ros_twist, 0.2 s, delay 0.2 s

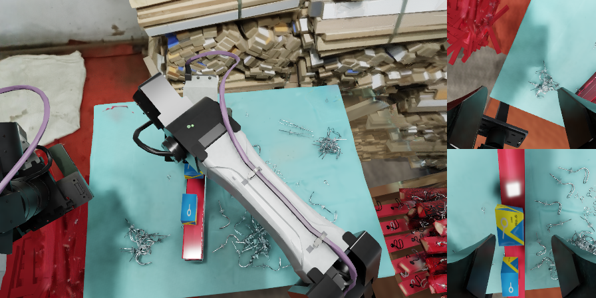R 397 18 167, 47 -7 -88, -14 -99 1, 69. L 302 272 215, 41 20 -89, 43 -90 -1, 87. Camera 148 -5 764, 38 -3 -92, -10 -99 -1

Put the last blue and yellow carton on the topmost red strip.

right_twist: {linear: {x: -0.088, y: -0.268, z: 0.050}, angular: {x: -0.02, y: -0.10, z: 0.09}}
right_gripper: {position: 0.081}
left_twist: {linear: {x: 0.000, y: 0.000, z: 0.000}, angular: {x: 0.00, y: 0.00, z: 0.00}}
left_gripper: {position: 0.087}
